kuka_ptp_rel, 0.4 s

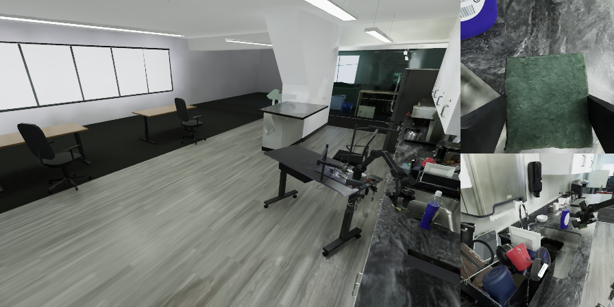R joints -47 124 96 -26 13 -2, 349 -426 217, 23 -57 -79, -78 -59 20, 65. Camera 208 -2235 1180, -56 73 -38, 79 61 0

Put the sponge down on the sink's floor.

PTP_REL {A1 0.95, A2 0.27, A3 -0.07, A4 0.13, A5 -0.12, A6 0.27}
GRIP(59.6)
